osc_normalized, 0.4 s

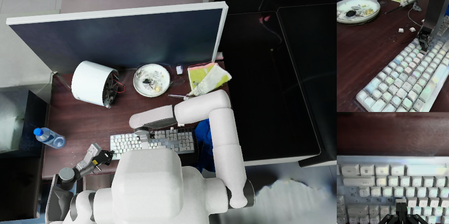R 290 70 40, 0 0 -100, 0 100 0, 0. L 246 250 33, 50 -57 -65, -76 -65 0, 0. Camera 5 -33 1188, 35 -2 -94, -9 -100 -2

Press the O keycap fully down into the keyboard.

[-0.002, 0.002, -0.038, 0.000, 0.000, 0.000, 1.00, 0.000, 0.000, 0.000, 0.000, 0.000, 0.000, 1.00]
